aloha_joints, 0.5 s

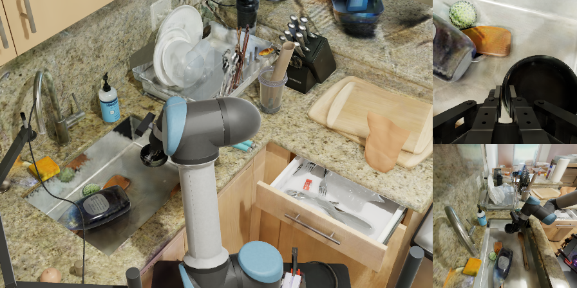R joints -166 -67 114 -151 -71 -53, 515 348 156, 13 37 -92, 94 -35 0, 8. Camera -903 99 1563, 73 1 -68, 2 -100 0
[-2.900, -1.164, 1.993, -2.631, -1.240, -0.930, 0.09]

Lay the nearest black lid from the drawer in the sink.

[-2.901, -1.097, 2.013, -2.720, -1.241, -0.929, 0.00]
